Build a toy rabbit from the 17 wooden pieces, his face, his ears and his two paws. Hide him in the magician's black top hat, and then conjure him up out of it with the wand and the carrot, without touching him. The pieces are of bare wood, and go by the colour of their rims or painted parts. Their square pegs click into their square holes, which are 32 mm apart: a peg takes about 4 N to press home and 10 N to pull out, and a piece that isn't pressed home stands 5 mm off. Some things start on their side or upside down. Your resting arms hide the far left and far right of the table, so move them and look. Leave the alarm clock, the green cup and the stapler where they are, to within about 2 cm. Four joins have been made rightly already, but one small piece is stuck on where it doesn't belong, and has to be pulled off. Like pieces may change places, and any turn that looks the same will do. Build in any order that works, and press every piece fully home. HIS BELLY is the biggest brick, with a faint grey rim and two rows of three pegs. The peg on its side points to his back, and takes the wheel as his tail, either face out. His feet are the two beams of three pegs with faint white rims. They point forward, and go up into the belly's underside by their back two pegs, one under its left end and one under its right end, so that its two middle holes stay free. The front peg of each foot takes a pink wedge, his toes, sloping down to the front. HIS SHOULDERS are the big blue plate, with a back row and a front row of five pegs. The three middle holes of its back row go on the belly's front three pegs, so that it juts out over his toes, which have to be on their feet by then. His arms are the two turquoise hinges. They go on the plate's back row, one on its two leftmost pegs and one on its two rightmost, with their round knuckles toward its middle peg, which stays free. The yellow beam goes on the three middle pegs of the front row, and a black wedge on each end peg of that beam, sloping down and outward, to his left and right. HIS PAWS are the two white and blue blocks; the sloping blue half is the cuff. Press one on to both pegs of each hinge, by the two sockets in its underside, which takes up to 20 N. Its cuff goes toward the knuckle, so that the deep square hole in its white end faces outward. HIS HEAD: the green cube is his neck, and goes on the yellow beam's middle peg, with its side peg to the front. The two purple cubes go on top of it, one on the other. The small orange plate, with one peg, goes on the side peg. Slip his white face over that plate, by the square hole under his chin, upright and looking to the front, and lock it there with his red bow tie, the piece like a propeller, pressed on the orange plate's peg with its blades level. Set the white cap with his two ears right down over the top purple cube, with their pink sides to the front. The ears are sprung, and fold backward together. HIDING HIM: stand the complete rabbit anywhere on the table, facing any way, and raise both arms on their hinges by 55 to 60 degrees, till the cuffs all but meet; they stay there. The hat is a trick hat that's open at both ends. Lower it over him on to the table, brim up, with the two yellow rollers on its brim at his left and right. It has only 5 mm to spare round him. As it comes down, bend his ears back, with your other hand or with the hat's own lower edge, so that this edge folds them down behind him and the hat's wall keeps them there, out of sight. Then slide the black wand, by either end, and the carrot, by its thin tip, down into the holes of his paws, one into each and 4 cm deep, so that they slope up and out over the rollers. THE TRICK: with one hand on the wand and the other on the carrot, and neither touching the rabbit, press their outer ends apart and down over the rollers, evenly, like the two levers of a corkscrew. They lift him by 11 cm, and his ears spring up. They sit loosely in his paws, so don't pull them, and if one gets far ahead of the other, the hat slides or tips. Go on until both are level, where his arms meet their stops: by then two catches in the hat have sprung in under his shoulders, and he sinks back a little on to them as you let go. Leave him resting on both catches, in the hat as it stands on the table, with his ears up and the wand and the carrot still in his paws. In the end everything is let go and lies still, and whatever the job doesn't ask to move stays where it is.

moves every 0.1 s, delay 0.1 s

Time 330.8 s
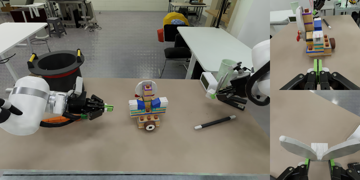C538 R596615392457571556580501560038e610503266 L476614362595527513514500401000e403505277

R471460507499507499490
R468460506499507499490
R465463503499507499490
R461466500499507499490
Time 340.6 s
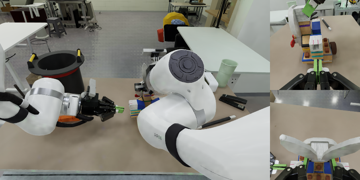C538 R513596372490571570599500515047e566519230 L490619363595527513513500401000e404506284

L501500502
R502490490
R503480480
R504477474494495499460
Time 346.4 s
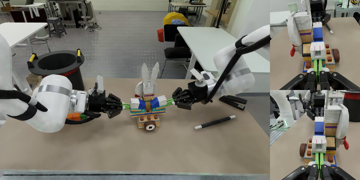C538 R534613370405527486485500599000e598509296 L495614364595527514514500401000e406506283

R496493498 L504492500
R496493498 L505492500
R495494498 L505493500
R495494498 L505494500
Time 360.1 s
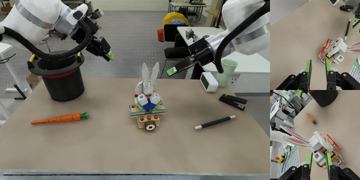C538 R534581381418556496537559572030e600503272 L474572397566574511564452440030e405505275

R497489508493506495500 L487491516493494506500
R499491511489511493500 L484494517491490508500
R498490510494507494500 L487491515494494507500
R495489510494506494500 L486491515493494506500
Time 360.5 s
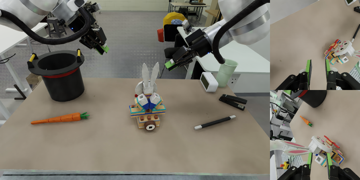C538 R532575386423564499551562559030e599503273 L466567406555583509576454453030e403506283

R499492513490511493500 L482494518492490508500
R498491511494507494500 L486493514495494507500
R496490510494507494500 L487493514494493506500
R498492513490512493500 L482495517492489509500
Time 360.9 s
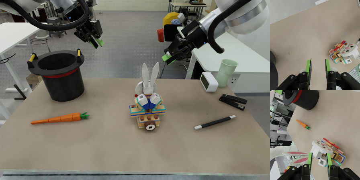C538 R531572390428569501562565544030e598503275 L460565412546588508585458468030e400508292

R495486519490514491500 L474491524492488511500
R493487518490514492500 L474491524492487511500
R496491520490515492500 L474496521493487511500
R496491521491515492500 L474496519493487512500
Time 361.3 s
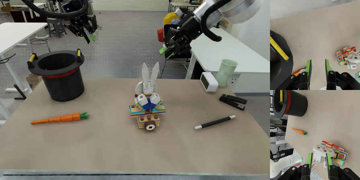C538 R529567397435576504575562523030e597504278 L450563421532595506594469487030e398512302

R495494521492515492500 L471502517494486511500
R494498520492515492500 L470506515495486511500
R495505519492514493500 L474510510496488510500
R496507516494512494500 L479509507497490509500
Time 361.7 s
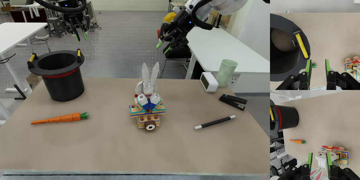C538 R526566406446584507584554494030e595505285 L435565429513599502599487511030e398518312

R498507513496510495500 L484509506498492507500
R499503506498506497500 L492505502499496504500
R499500502 L497506501499497503500
L497510500499497503500
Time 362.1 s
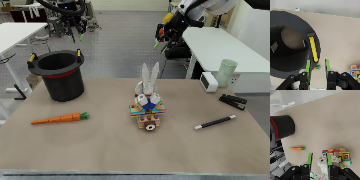C538 R525568409450586509585550485030e594506289 L430568430506600502598494520030e399520315

L497512500499497503500
L498510501499497502500
L499507501
L499507500500498502500
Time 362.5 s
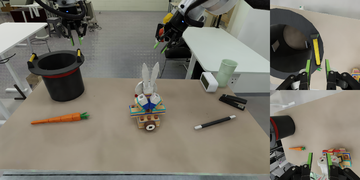C538 R525568409450586509585550484030e594506289 L429572431502600500597498523030e399521315

L498507500500498502500
L499507500500498502500
L500505500
L500503500
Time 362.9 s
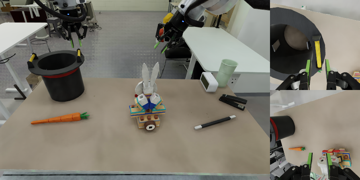C538 R526568409451586509585550484030e594506289 L428574431500600501596500526030e399521315

hold
hold
hold
hold
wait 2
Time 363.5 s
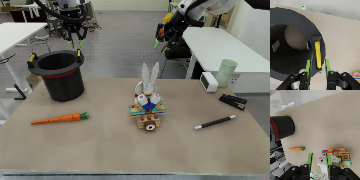C538 R526568409451586509585550484030e594506289 L428575431500600501596500526030e399521315

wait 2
L501508500
L501515500
L501515500
L499510499
L499507499
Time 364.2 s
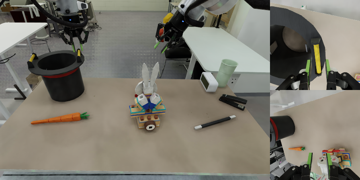C538 R526568409451586509585550484030e594506289 L428580431500600500597500526030e399520315

L500508499
L501507501
L500505500
L500506500
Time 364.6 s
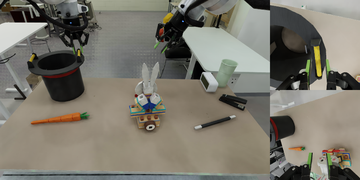C538 R526568409451586509585550484030e594506289 L428582431500600501597500526030e399520314

L500507500
L500505500
L500503500
L500501500500500500470
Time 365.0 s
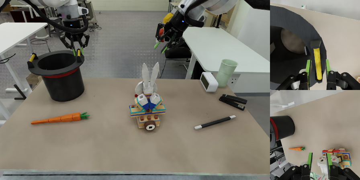C538 R526568409451586509585550484030e594506289 L428585431500600501597500526030e399520314

L500500500500500500470
L500500500500500500473
L500500500500500500483
L500500500499500500488
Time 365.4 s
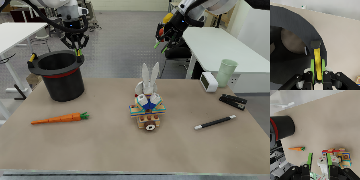C538 R526568409451586509585550484030e594506289 L428585431500600501597500526012e399520314

L500500500499500500488
L500500500500500500488
hold
hold
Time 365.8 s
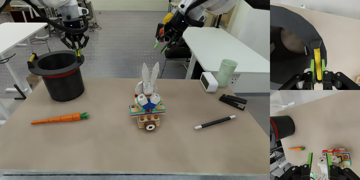C538 R526568409451586509585550484030e594506289 L428585431500600500597500526012e398520314

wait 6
L498498500500500499490
L495495499500500498490
L498496498500501498490
L502497497500503499490
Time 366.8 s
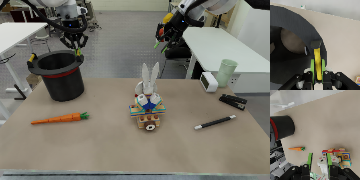C538 R526568409451586509585550484030e594506289 L427584431502600501597498526012e398519314

L509500497500504500490
L509499498500504500490
L510498497500505500490
L511498496500505500490
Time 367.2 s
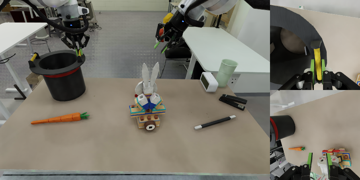C538 R526568409451586509585550484030e594506289 L431584430502600501598498520012e399519313

L515498495500507500490
L518498494500508500490
L523498493500509500490
L527498492499510500490
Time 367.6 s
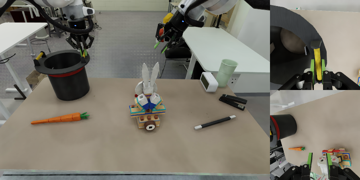C538 R526568409451586509585550484030e594506289 L438584427502600501600498508012e400519313

L529498492499509500490
L529498492500508500490
L528498493500508500490
L529498492500507500490
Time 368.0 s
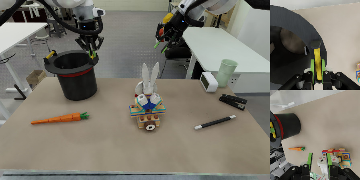C538 R526568409451586509585550484030e594506289 L449584424502600500600498496012e403519313

L529498492499506500490
L528498492499505500490
L527498493499505500490
L524498494500504500490
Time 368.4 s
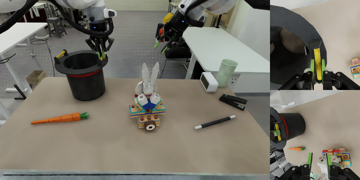C538 R526568409451586509585550484030e594506289 L463584420502600500599498486012e406520314

L517498495
L513498496500501500490
L512498497
L513498497499502500490
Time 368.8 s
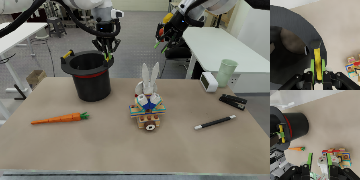C538 R526568409451586509585550484030e594506289 L469584418502600500599498484012e408521314

L507498498
L504498499
L505498498
L508498497
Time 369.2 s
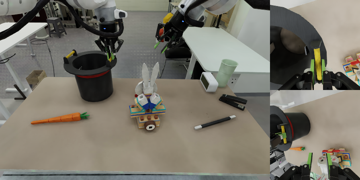C538 R526568409451586509585550484030e594506289 L472584418502600500598498482012e409522315

L506498498
L504500499500501501490
L504503499500501502490
L504503499
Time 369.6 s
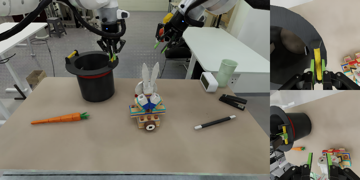C538 R526568409451586509585550484030e594506289 L475585417501600500598499481012e410522315

hold
hold
hold
hold
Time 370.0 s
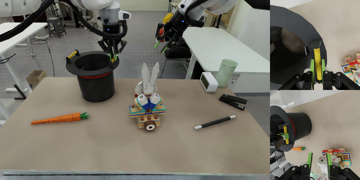C538 R526568409451586509585550484030e594506289 L475585417500600500598500482012e411522316

hold
hold
hold
R497497512
R493493525 L499499500
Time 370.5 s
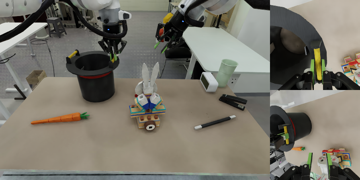C538 R525568410451586509585550484030e593508292 L475585417500600500598500481012e411522316

R488492533 L499499500500500500514
R486492533 L500499500500500500514
R487492527 L500499500501500500514
R482493522 L500490500501500500506
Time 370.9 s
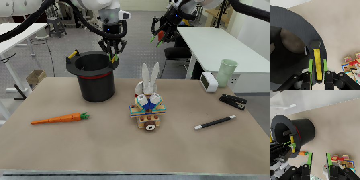C538 R521565422451586509585550484030e591512302 L475585417500600500598500481023e411522316

R475495519 L499482500
R470496519 L499478499
R469498513 L494477501499500499500
R468500508 L489476503499500498500
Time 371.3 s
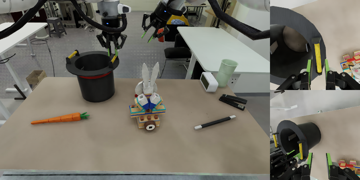C538 R509564431451587509585550484030e586521313 L474577417501600501598499481026e411522316

R466500504 L485474503499500497500
R467502498 L479478502499500497500
R469504492 L474483503499500496500
R470504488 L471485504499500496500
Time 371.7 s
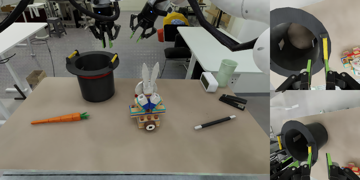C538 R495565430451587508585550484030e580525317 L466568419506600499598494482026e408522316

R474507483 L470488504499500496500
R480510478 L471492503499500497500
R483510474 L469494504500500497500
R482514478 L467496504500500496500
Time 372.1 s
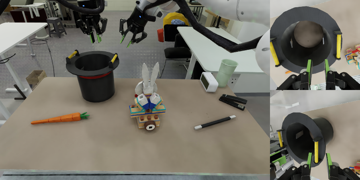C538 R485569421451587508585550484030e578524314 L452564422511599498598489482026e403520315

R481521485 L467496504500500496500
R483523490 L468498505499500497500
R491511495 L469500505499500497500
R498500499 L469500505499500496500
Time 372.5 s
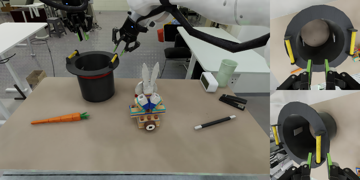C538 R477577416451587509585550484030e577522311 L439563424516599497597484482026e397519313

R502497501 L468500505499500496500
L468505504499500496500
L473508504500500497500
L475509504500500497500
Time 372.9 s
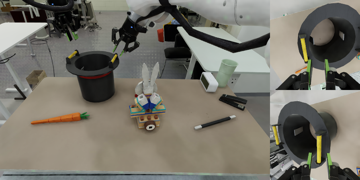C538 R478576416451587509585550484030e577521311 L425564426521598496596478483026e393520314

L483506502
L492509501500500499500
L497513501500500499500
L497514500
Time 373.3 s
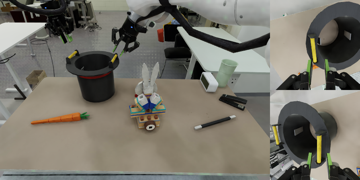C538 R478576416451587509585550484030e577521311 L420569427523597496596476483026e391520314

L496509500500500499500e503497496
L497506499
L499506500
L498507500500500499500
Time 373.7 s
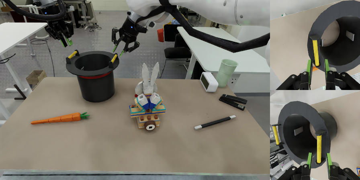C538 R478576416451587509585550484030e577521311 L419572428524597495595475483026e391519313

L497507500
L497507500
L499504500
hold
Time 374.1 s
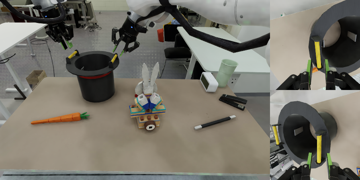C538 R478576416451587509585550484030e577521311 L418575428525597495595474483026e391519313

hold
hold
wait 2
R496507500 L501508498
R493513501 L503515498
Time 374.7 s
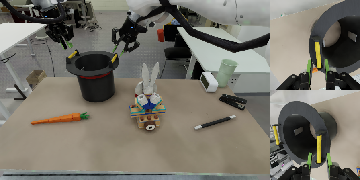C538 R478576416451587509585550484030e577522311 L418575427525597495595474483026e391519313

R492513501 L503515499
R493509502 L503510500
R495506501 L502507500
R495507502 L502508500
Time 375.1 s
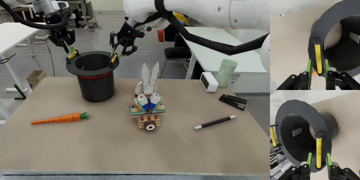C538 R475581416451587509585550484030e576523312 L420581427525597495595474483026e391518312

R496506502 L502506500
R496505501 L502505500
R496505501 L502505499
R496506501 L502506500
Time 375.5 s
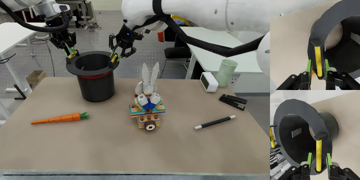C538 R474583417451587509585550484030e575524313 L420583427525597495595474483026e391518311

R497504502 L502504500
R497502501 L501503500
R498502501500499500470 L501502500500500500474
R498502501500499500470 L501501500500500500474
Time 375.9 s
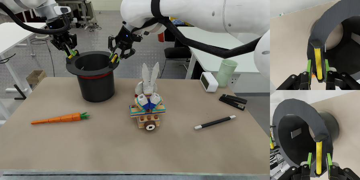C538 R473585417451587509585550484027e574524314 L421585427525597495595474483023e391518311

R499500501500499500473 L501499500501500500477
R500499500500500500483 L500499500501500500487
R500500500500500500488 L500500501500500500488
R500500500500500500488 L500500501500500500488
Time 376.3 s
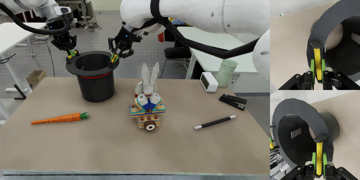C538 R473585417451587509585550485012e574525314 L421585427525597496595474483012e391518311

R500500500500500500488 L500500501500500500488
hold
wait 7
R500496500 L500495500
R500491500 L500491500
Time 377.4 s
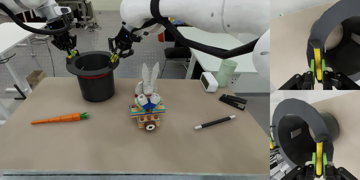C538 R473585417451587509585550485012e574525314 L421585427525597496595474483012e391518311

R500486499 L500486500
R500484499 L500485499
R500483499 L500483499
R500482500499499499490 L500481499
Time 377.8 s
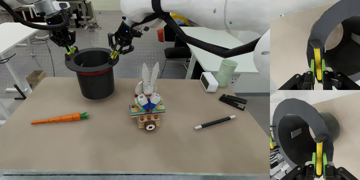C538 R473578417450586509585551485012e574525314 L421578427525597496595474483012e391518311

R502478501 L501477498499499500490
R502475502499498500490 L501475498499497500490
R508471501500497500490 L506472495500497500490
R513469500500496500490 L511470492500497500490
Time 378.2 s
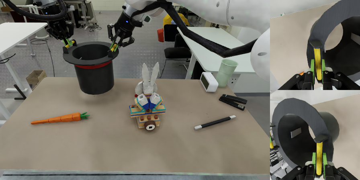C538 R474568418450586507585550488012e575525314 L422568426525597497596474486012e392517311

R520466497499496499490 L518466489500496500490
R523464495499496500490 L521464487499496500490
R525464495499496500490 L524465486499496500490
R526465494500496500490 L525466486499496500490
